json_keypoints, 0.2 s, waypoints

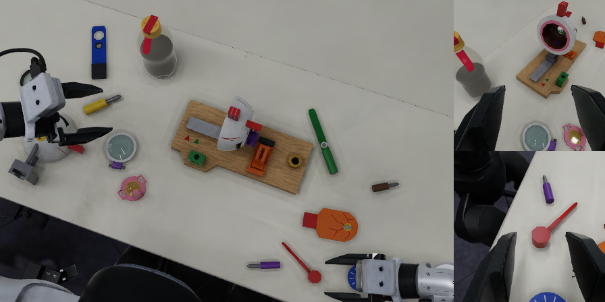R 167 -200 46, -23 84 -50, 97 26 -1, 40. L 275 200 178, 50 -75 -43, -82 -57 2, 56. Camera 84 -55 941, 24 8 -97, 31 -95 0
{"right": {"points": [194.7, -300.0, 105.9, 138.4, -207.3, 46.6, 196.3, -192.0, 45.8]}, "left": {"points": [215.0, 290.2, 229.2, 244.2, 178.8, 178.5, 306.7, 221.7, 176.9]}}

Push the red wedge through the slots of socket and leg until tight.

{"right": {"points": [193.7, -297.7, 100.0, 138.4, -204.6, 40.5, 195.0, -189.8, 39.9]}, "left": {"points": [214.9, 290.8, 229.5, 244.6, 179.3, 178.8, 307.9, 223.5, 177.4]}}
